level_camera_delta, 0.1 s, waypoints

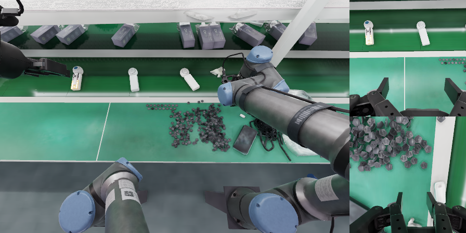R 299 676 416, 0 100 -1, -2 1 100, 40. L -364 330 303, 0 87 49, 100 1 -2, 88. Camera 761, -1 90 44, 100 1 0

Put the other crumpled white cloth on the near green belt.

R555496451501499501499
